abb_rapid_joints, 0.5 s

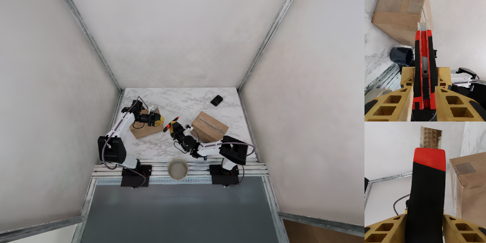R joints 69 94 36 63 34 101, 247 59 228, 83 56 8, -7 23 -97, 37. L joints -4 88 68 -59 74 -15, 265 117 242, -4 -97 -26, 6 -26 96, 22. Camera -157 1 984, 49 -1 -87, -1 -100 1
T_ROB_R: MoveAbsJ [69.0,93.6,35.5,62.9,33.7,100.9], vmax, fine, tool0;
T_ROB_R: g_MoveTo 37.0;
T_ROB_L: MoveAbsJ [-4.1,87.6,67.6,-58.8,74.2,-15.3], vmax, fine, tool0;
T_ROB_L: g_MoveTo 21.8;

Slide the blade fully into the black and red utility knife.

T_ROB_R: g_MoveTo 0.0;
T_ROB_L: MoveAbsJ [-1.9,88.3,69.5,-59.1,73.6,-15.7], vmax, fine, tool0;
T_ROB_L: g_MoveTo 22.5;
